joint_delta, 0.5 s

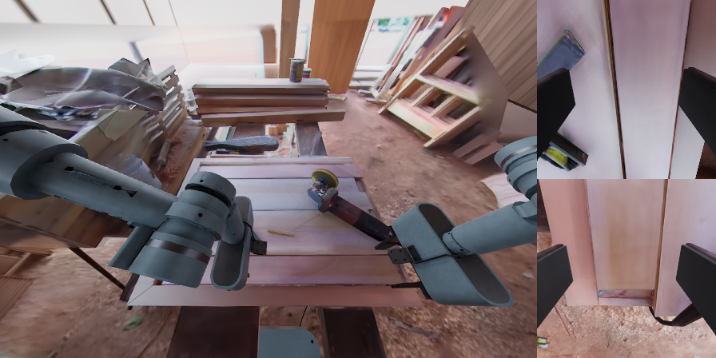R joints 89 66 -48 -121 117 52 -20, 454 -310 167, 0 0 -100, 100 0 0, 79. L joints -79 90 23 -115 -114 58 -9, 476 63 160, 1 0 -100, -100 5 -1, 79. Base. Camera 376 1 602, 64 0 -77, 0 -100 0

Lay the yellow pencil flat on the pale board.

R500500500500500500500499 L601592459738508604670499 B500500500
